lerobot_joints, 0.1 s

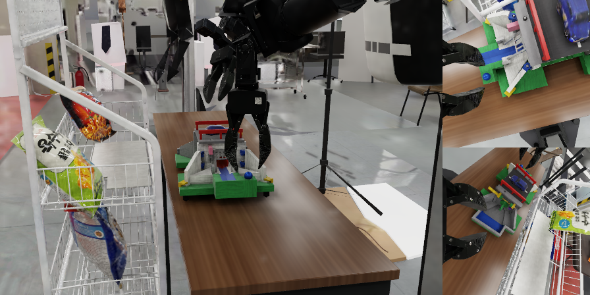R joints -33 -85 44 -109 -85 44 17, 429 -305 173, 37 52 -77, 51 -81 -30, 48. L joints -88 29 -108 -104 12 56 -62, 436 102 104, 0 5 -100, -94 34 1, 43. Camera 698 1046 438, -20 -94 -29, -98 21 0
{"right_j1.pos": -33.5, "right_j2.pos": -85.0, "right_j3.pos": 44.3, "right_j4.pos": -109.4, "right_j5.pos": -85.0, "right_j6.pos": 43.5, "right_j7.pos": 16.7, "right_grip.pos": 52, "left_j1.pos": -87.8, "left_j2.pos": 28.8, "left_j3.pos": -107.6, "left_j4.pos": -104.0, "left_j5.pos": 11.6, "left_j6.pos": 56.2, "left_j7.pos": -61.5, "left_grip.pos": 47}

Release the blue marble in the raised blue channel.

{"right_j1.pos": -33.2, "right_j2.pos": -84.6, "right_j3.pos": 44.8, "right_j4.pos": -107.3, "right_j5.pos": -82.4, "right_j6.pos": 42.7, "right_j7.pos": 20.4, "right_grip.pos": 52, "left_j1.pos": -87.8, "left_j2.pos": 28.8, "left_j3.pos": -107.6, "left_j4.pos": -104.0, "left_j5.pos": 11.6, "left_j6.pos": 56.2, "left_j7.pos": -61.5, "left_grip.pos": 46}
